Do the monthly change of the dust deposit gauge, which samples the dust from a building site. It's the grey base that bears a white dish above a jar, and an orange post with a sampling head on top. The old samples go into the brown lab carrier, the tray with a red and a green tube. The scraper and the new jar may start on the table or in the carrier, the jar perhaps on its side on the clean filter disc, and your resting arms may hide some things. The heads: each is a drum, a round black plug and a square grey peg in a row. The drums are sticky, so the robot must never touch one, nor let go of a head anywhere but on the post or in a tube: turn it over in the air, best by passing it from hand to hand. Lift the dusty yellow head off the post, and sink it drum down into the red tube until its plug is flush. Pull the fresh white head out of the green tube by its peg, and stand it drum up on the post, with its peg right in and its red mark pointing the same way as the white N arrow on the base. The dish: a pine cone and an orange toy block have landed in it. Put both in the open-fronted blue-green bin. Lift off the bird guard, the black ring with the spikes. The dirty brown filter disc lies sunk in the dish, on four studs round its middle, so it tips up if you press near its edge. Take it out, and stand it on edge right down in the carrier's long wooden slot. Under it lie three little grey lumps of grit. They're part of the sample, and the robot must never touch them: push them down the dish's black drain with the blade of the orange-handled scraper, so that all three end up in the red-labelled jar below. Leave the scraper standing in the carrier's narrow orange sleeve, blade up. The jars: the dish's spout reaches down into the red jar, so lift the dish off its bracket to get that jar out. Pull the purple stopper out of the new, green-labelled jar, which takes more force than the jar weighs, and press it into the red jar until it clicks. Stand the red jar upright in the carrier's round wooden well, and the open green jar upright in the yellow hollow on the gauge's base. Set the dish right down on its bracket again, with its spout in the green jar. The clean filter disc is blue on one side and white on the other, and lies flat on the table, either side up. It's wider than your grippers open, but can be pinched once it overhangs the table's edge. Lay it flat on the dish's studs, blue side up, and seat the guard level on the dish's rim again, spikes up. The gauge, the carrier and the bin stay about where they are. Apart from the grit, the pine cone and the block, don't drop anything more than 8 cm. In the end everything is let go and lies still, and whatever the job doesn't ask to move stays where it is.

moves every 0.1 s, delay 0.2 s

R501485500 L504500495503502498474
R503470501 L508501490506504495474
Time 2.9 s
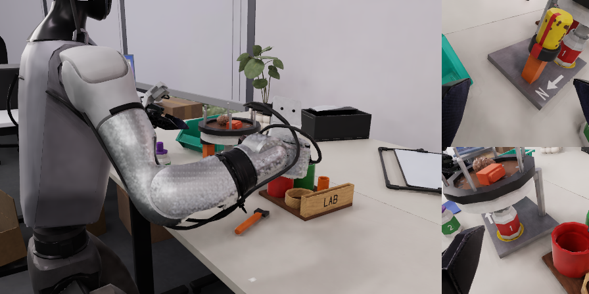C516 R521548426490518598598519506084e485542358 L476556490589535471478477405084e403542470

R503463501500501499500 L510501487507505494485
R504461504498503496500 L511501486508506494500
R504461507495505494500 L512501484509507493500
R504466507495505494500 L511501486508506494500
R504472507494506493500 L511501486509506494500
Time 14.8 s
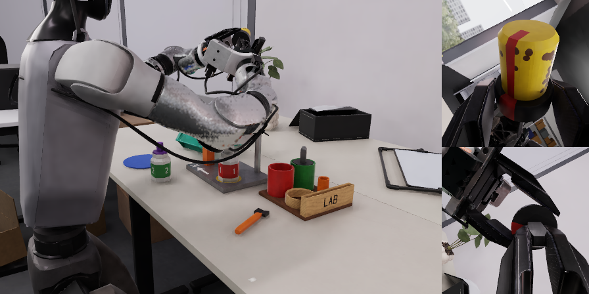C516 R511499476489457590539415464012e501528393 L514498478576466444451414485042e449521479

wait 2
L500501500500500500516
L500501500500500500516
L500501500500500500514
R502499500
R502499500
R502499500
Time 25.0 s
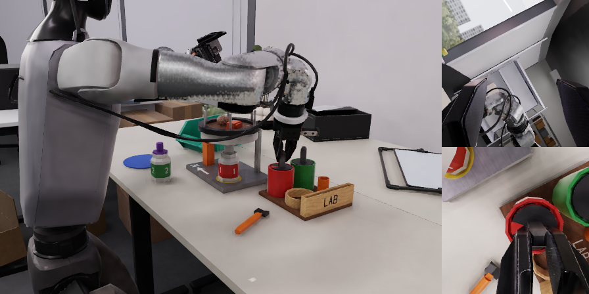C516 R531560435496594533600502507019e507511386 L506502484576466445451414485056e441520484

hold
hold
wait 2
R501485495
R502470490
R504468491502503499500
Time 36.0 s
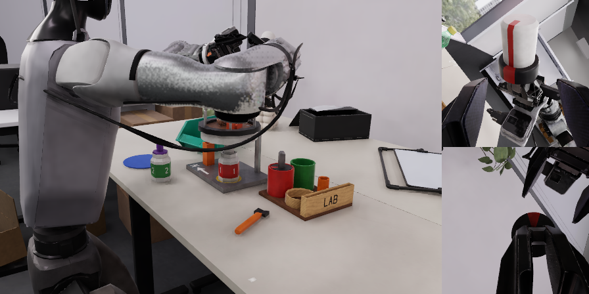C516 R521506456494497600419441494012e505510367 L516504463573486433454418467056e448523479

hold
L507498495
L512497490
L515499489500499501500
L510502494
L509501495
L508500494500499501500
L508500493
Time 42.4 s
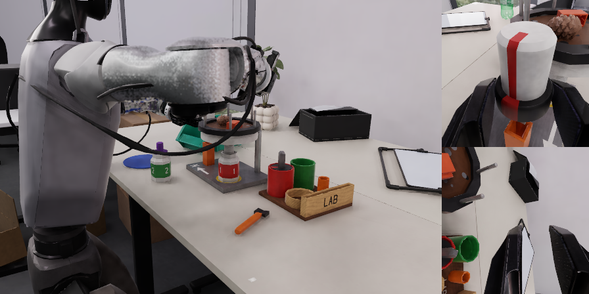C516 R521520435531530590546412513022e493504348 L494549474583524450449499414041e414539477

R489513493500505525500
R488513493499505525500
R488513494499504525500
R487513495499504525500
R487514496499504525500
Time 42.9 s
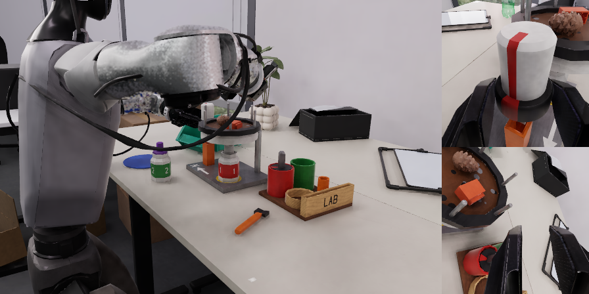C516 R516524433524539589574434509022e491502346 L494549475584525451450499414041e414539477

R487515496499504525500
R487516497499504526500
R487516498498504526500
R489516499498504524500e505511502
R490515500498503521500
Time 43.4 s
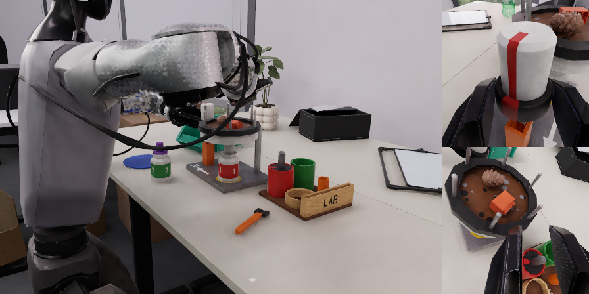C516 R510528432513546588593464505022e491502346 L494549475584525451450499414041e414539477

R492512499498503517500
R496508498498502510500
R497508499499502509500
R497509500499502510500
R495510500499502512500
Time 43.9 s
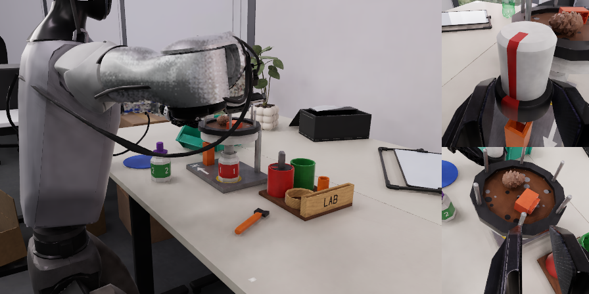C516 R507532433505549587599484503022e493505347 L494549475584525451450499414041e414539477

R495512499498503513500
R496510499498502510500
R498508498498502506500
R500506498498501503500
R501505498
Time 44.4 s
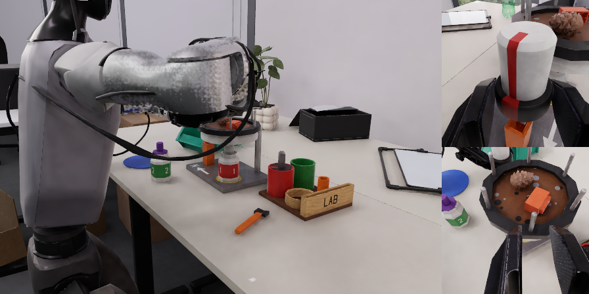C516 R505534433500549587600498501022e493507348 L494549475584525451450499414041e414539477

R500505498
R500505498
R500504498
R500503499
hold
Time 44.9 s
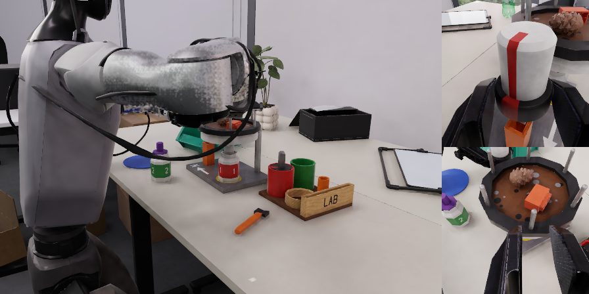C516 R505535433500550586600499500022e494507348 L494549475584525451450499414041e414539477

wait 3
L500500501500499500490
L500501502500498500490
hold
hold
L501501501
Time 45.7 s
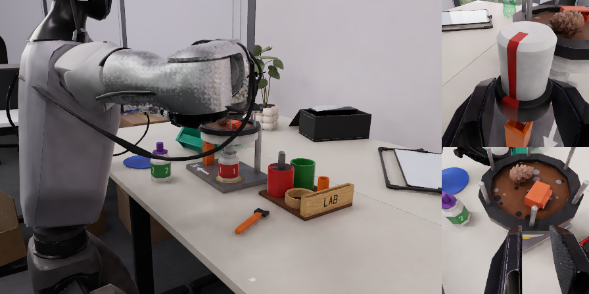C516 R505535433500551586600499500022e494507348 L494549475584525452451499413041e414539477

L500503501
L500504501
L500505501
L500507500
L500508500
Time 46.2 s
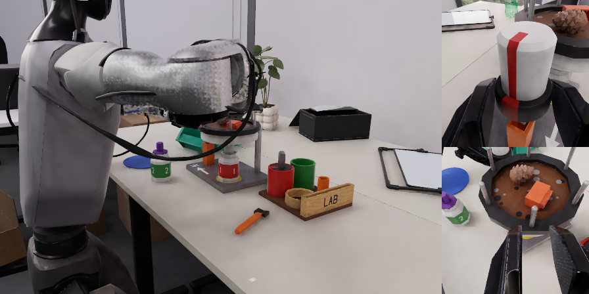C516 R505535433500551586600499500022e494507348 L494550475585524453452500412041e414540476

L500508499
L499507499
L499507499
L499507499
L500509499
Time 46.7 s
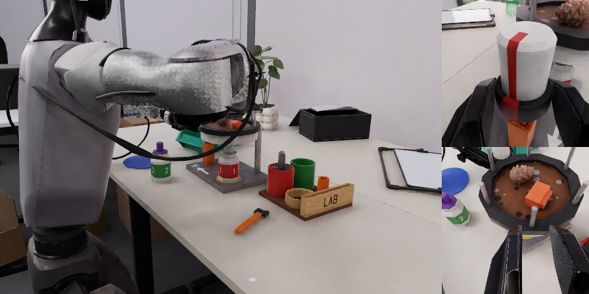C516 R505535433500551586600499500022e494507348 L494552475585524453452500412041e414540476

L500510499
L500512500
L500511500
L500512500
L500511499
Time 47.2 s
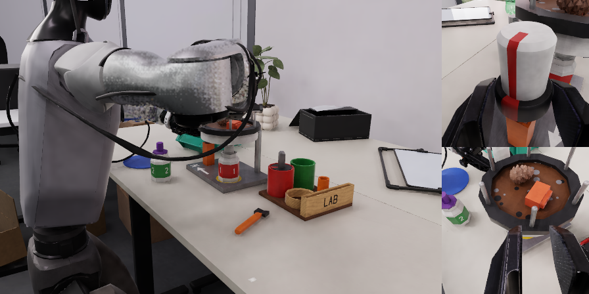C516 R505535433500551586600499500022e494507348 L495555475585523453452499412041e415542475

L500508500
L500508499
L500509500
L500510499
L500508499
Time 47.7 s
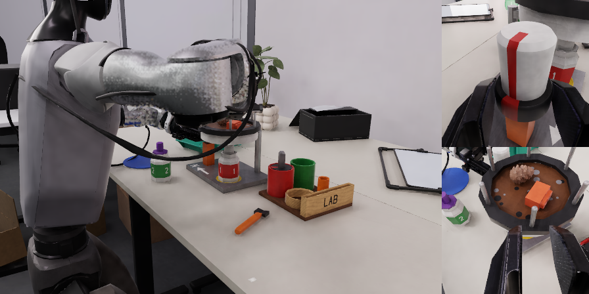C516 R505535433500551586600499500022e494507348 L495558475585524453452500413041e415543474

L500505499
L500503499
L500502499
L500502499
hold
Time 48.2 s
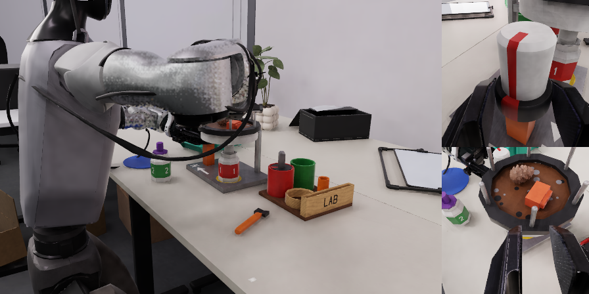C516 R505535433500551586600499500022e494508349 L495560475585524453451500413041e416543474

hold
R500504506
R500507511501500500500
R501509512
R503508506
R502507505
R501506505499500500500
R500506506
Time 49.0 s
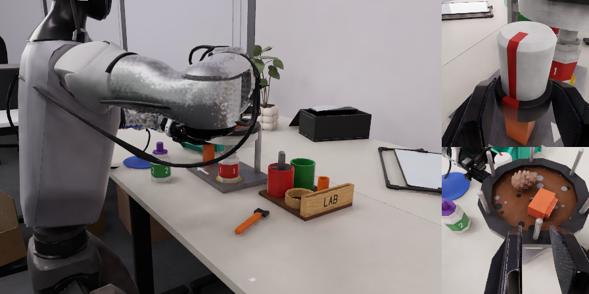C516 R505537437499549587600501501022e497511352 L495560475585524453451500413041e416543474

R501506506
R501506506
R501505506500500499500
R501504503
R501502501
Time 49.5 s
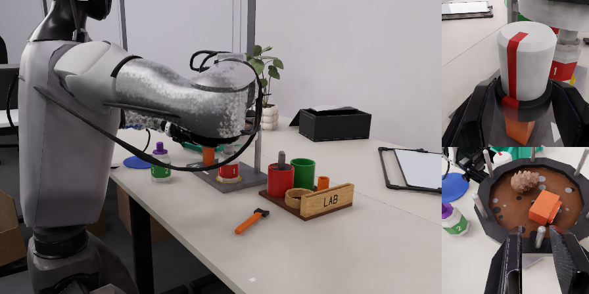C516 R504539440498549587600502501022e498514354 L495560475585524453451500413041e416543474

R501500500500500499478
R500500500500500500478
R500500500500500500490
hold
hold
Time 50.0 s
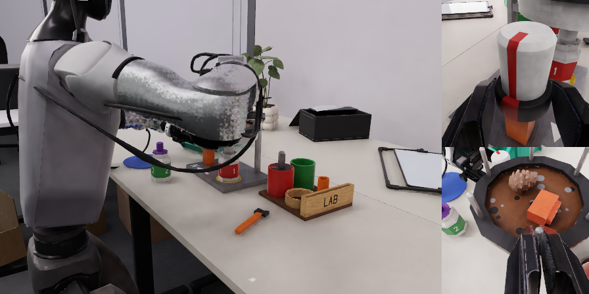C516 R505540441499549587600501501005e499514355 L495560475585524453451500413041e416543474

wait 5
L500500500500500500516
L500501500500500500516
L500500501500500500514
L501494501501500497500
L502494501501500497500
L502494501501500497500
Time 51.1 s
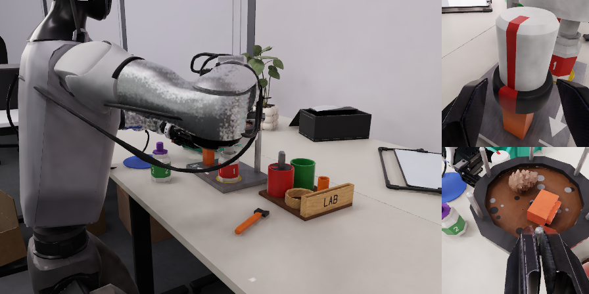C516 R505540441499549587600501501005e499514355 L494562475584526453451498413056e415543474

L501496501
R500485500 L488494507
R500471500 L475491514
R499472500 L478492512
R501477499 L485488509
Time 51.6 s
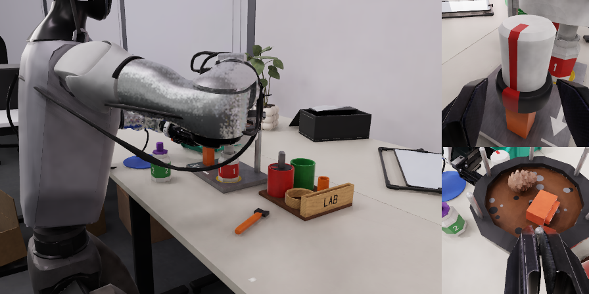C516 R505536440499550587600499501005e499513355 L490560477584526453451500413056e414542474

R503479498502501502496 L488487507500500500500
R517482493507502504496 L490476506501500503500
R527490488511502506496 L495465504502501505500
R528493490511502504496 L499469501501501505500
R530490488512502500495 L502470498501500506489
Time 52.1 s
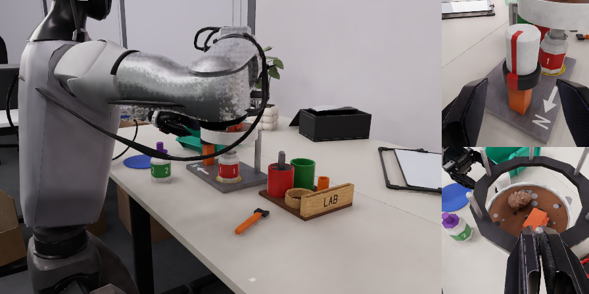C516 R510531437498545589600508499005e497510353 L485551480583529452450501413056e409536477

R531491484511503500496 L504469496501499506489
R538494479512504500496 L504464495503499507493
R528491486510503498496 L503474496501499506500
R527493483508503497496 L503479493502498506500
R526495478507503496496 L505481490502497507500
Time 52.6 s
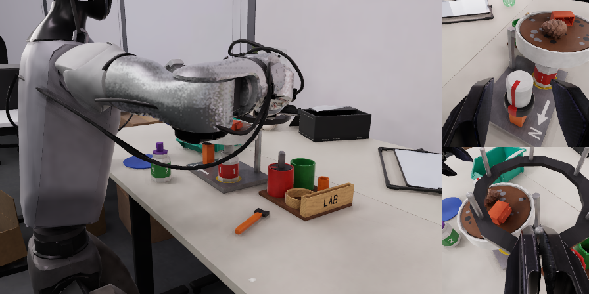C516 R522531430501534594599511494005e494511348 L487538479580538453449501414046e409527482

R532497472508505495495 L507478487504498508500
R524495479506504495496 L505485491502498507500
R521496478505504494496 L504495490501497508500
R520499474504504494496 L505500489501496508500
R525502467504506493496 L507498485503497508500
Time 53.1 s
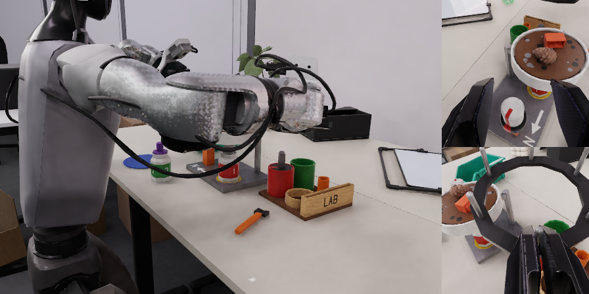C516 R532533421507527596599509490005e492514346 L489530474578546457451502413046e413521485

R519498476504504494496e495508497 L504501490502497507500
R515500474503505493495e494508495 L504507489501497508500
R513504470501505493496 L506510487501496508500
R515505464500507491496 L509510482502496508500
R512500475501505492496 L505510488501496507500
